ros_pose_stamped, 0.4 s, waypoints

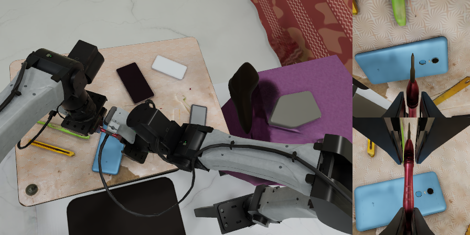R 260 10 100, 41 56 -72, 82 -58 2, 8. L 298 65 103, -13 -15 -98, 82 -57 -1, 16. Camera 62 1 728, 33 -21 -92, -25 -96 14
right_pose: {position: {x: 0.2597, y: 0.0099, z: 0.0999}, orientation: {x: -0.822, y: -0.430, z: -0.335, w: 0.165}}
right_gripper: {position: 0.0085}
left_pose: {position: {x: 0.2982, y: 0.0649, z: 0.1032}, orientation: {x: 0.882, y: 0.460, z: -0.092, w: 0.040}}
left_gripper: {position: 0.0164}

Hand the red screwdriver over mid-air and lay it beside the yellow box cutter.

right_pose: {position: {x: 0.2596, y: 0.0095, z: 0.0991}, orientation: {x: -0.824, y: -0.428, z: -0.335, w: 0.163}}
right_gripper: {position: 0.0000}
left_pose: {position: {x: 0.2978, y: 0.0651, z: 0.1004}, orientation: {x: 0.882, y: 0.460, z: -0.092, w: 0.040}}
left_gripper: {position: 0.0000}
